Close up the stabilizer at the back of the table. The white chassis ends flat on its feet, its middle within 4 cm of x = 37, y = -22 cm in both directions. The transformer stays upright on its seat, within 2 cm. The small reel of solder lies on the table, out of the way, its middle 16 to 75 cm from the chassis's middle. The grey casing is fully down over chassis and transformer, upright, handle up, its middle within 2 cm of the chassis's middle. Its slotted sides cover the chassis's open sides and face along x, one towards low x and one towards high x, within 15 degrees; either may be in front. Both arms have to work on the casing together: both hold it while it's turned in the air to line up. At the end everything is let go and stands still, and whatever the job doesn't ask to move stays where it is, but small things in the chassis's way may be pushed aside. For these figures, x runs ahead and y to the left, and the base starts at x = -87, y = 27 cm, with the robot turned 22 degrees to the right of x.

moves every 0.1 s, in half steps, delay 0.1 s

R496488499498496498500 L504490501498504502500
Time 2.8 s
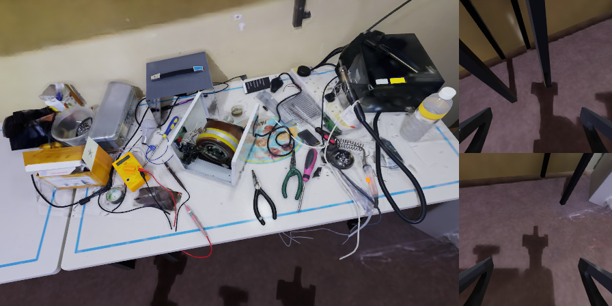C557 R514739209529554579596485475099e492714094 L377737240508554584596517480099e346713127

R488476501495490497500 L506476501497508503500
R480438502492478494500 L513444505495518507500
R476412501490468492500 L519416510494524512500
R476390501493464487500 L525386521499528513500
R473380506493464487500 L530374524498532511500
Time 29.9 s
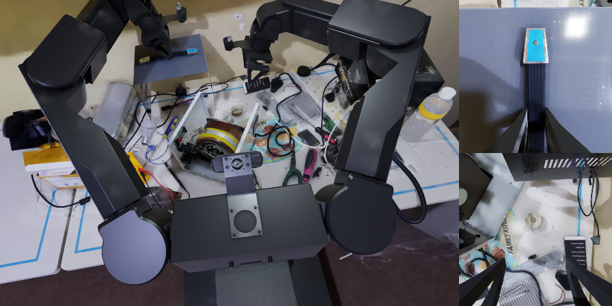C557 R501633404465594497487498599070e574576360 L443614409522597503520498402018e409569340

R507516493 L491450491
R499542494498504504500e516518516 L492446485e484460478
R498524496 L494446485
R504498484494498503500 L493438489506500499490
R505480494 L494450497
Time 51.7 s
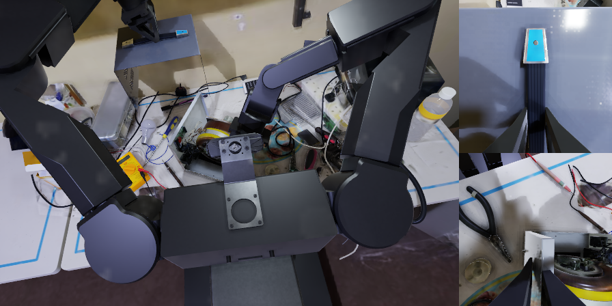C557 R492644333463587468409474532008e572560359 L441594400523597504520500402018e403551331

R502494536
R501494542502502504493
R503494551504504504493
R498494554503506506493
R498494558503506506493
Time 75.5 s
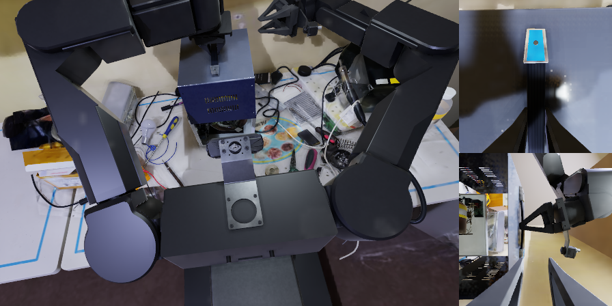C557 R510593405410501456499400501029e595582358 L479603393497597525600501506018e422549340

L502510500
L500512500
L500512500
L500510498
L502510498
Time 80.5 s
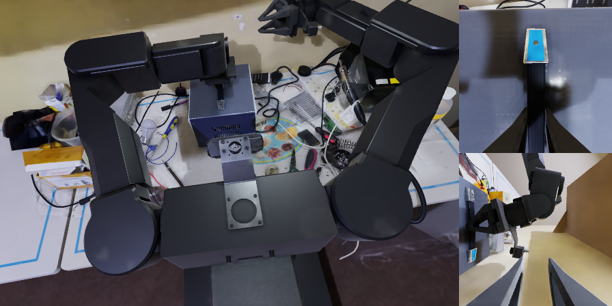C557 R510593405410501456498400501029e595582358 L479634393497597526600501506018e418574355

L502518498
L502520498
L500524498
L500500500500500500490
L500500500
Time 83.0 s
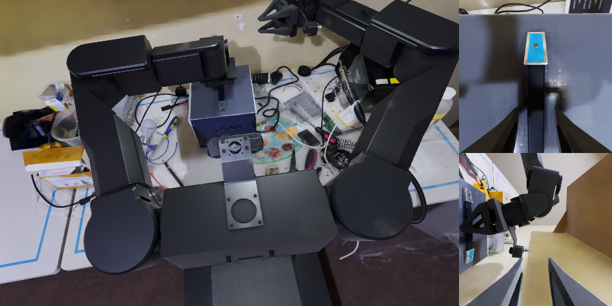C557 R510593405410501456498400501029e594582358 L480635394499596529600499506041e418576355

L498492496
L500474496
L491436493
L481414486
L464416480
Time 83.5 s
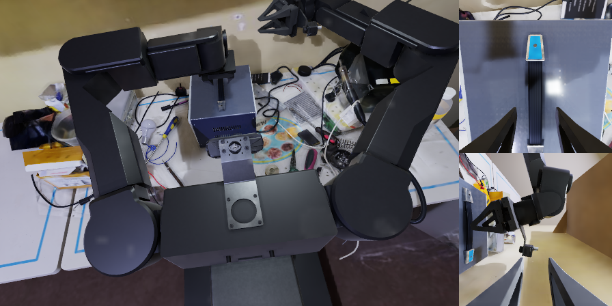C557 R510593405410501456498400501029e594582358 L479626393500596528600498506043e417571352

L453434473
L461466474
L476484477
L492502483495504506500
L495508487496502504500
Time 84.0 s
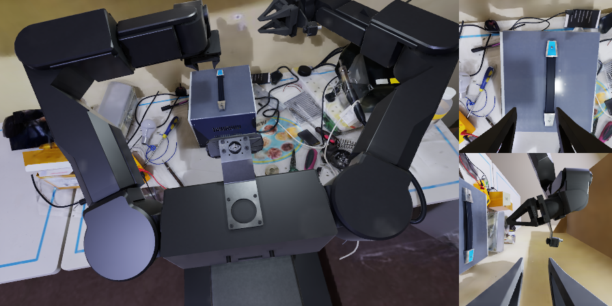C557 R510593405410501456498400501029e594582358 L472611390500595531600498507043e411559343

L495510489496502504500
L497512492496502504500
L499510492496502504500
L499510492496502504500
L499510492496502504500
L499510492
L499510492
L499510492
L499510492
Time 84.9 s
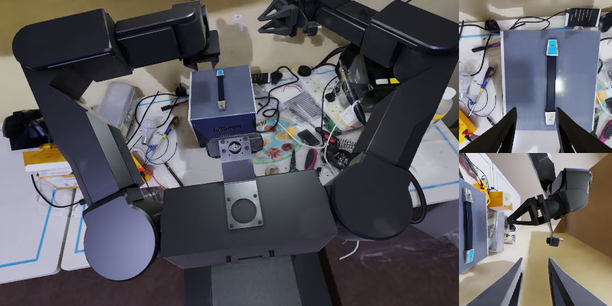C557 R510593405410501456498400501029e594582358 L472611389500595530600498507043e410559343

L499508494
L500504496
hold
hold
hold
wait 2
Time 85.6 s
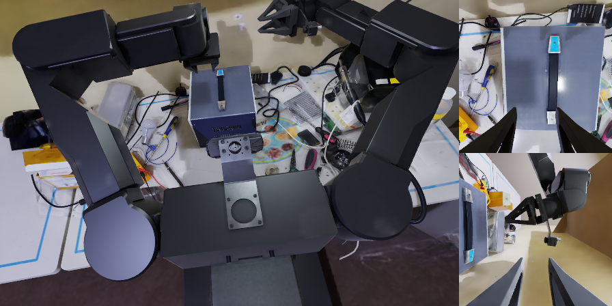C557 R510593405410501456498400501029e594582358 L471613389499596529600499507043e410559343

hold
hold
hold
hold
hold
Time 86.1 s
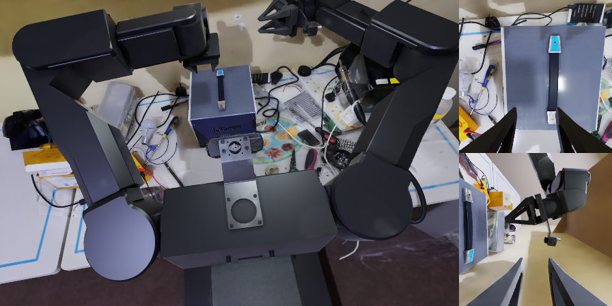C557 R510593405410501456498400501029e594582358 L471613389499596529600499507043e410559343

hold
hold
hold
hold
hold
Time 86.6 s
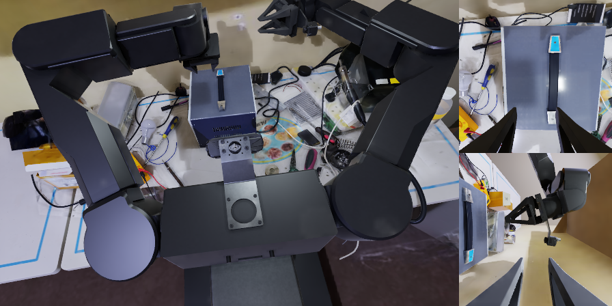C557 R510593405410501456498400501029e594582358 L471613389499596529600499507043e410559343

done
